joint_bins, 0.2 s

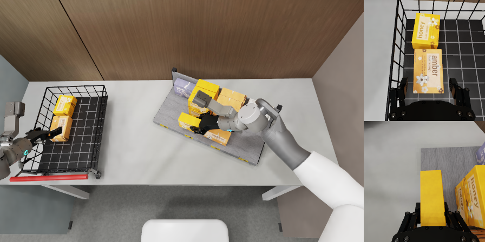R joints 66 43 -71 -89 50 43 30, 516 -48 115, 30 63 -71, 90 -43 0, 34. L joints 59 85 -51 -100 -93 36 9, 483 492 142, 71 2 -71, 2 -100 0, 71. Camera 139 -25 879, 45 3 -89, 0 -100 -3

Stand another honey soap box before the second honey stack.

126 127 126 133 126 123 129 0 131 133 132 132 126 120 127 255
